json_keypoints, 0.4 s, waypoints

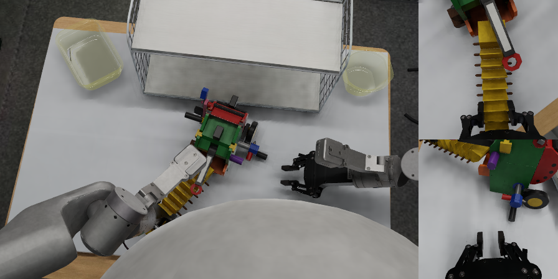R 365 -100 40, 1 83 -55, 100 1 4, 23. L 260 141 71, 26 -16 -95, -58 -81 -3, 35. Camera 96 34 1021, 32 4 -95, 11 -99 0
{"right": {"points": [364.2, -199.5, 106.9, 344.2, -99.8, 39.6, 386.8, -99.3, 41.2]}, "left": {"points": [228.5, 159.6, 185.3, 244.0, 118.3, 70.4, 276.2, 163.1, 71.8]}}

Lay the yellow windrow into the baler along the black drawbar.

{"right": {"points": [364.4, -199.3, 107.2, 343.8, -99.8, 39.7, 387.4, -99.3, 41.4]}, "left": {"points": [221.4, 126.7, 185.1, 247.4, 94.0, 70.7, 264.2, 132.4, 71.2]}}
